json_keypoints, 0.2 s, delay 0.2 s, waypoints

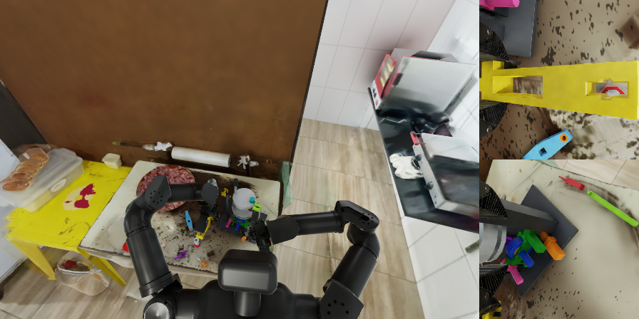R 373 -25 196, 49 13 -86, -35 94 -5, 53. L 487 188 88, 22 6 -97, 23 97 11, 43. Camera -121 26 1207, 68 1 -73, 4 -100 2
{"right": {"points": [314.8, -41.2, 299.6, 386.1, -59.4, 198.1, 360.7, 8.7, 194.1]}, "left": {"points": [461.5, 181.3, 204.7, 494.6, 218.8, 91.2, 480.4, 158.0, 84.4]}}

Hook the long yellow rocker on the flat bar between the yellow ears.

{"right": {"points": [303.0, -26.9, 291.6, 382.3, -41.9, 195.7, 352.5, 24.1, 188.3]}, "left": {"points": [452.3, 171.5, 217.2, 471.5, 193.2, 100.4, 466.5, 174.0, 97.7]}}
